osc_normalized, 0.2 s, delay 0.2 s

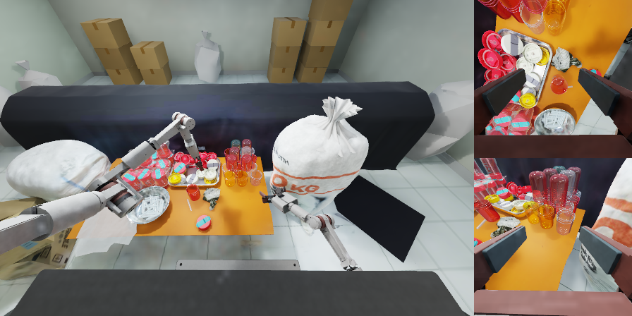R 593 -157 190, 77 41 -50, 47 -88 0, 78. L 706 207 265, 5 -13 -99, -94 -34 0, 78. Base. Camera 115 -1 950, 68 1 -73, 0 -100 0

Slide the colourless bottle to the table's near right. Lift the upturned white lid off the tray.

[0.000, 0.000, 0.000, 0.000, 0.000, 0.000, -1.00, 0.000, 0.000, 0.000, 0.000, 0.000, 0.000, -0.99, 0.055, -0.026, 0.001]
